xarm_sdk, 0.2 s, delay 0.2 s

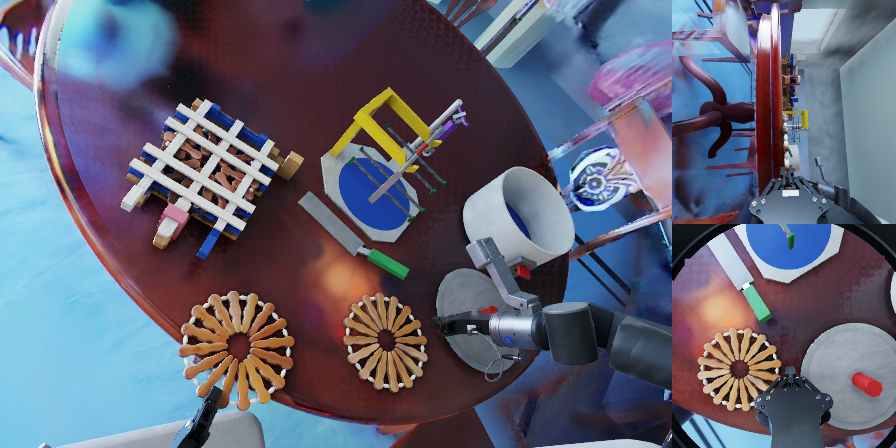R 262 -410 32, 31 4 -95, 11 -99 0, 0. L 208 3 3, 78 -62 0, 0 0 100, 6. Camera 136 197 697, 38 -51 -77, -22 -86 46
right.set_servo_cartesian([262.0, -409.6, 32.2, -179.9, -18.3, 6.2])
right.set_gripper_position(0)
left.set_servo_cartesian([207.9, 2.9, 3.0, 90.1, 0.1, 51.3])
left.set_gripper_position(71)

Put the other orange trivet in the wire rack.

right.set_servo_cartesian([260.6, -412.3, 28.9, -180.0, -18.1, 6.1])
left.set_servo_cartesian([207.8, 2.9, 3.1, 90.1, 0.1, 51.3])
left.set_gripper_position(0)
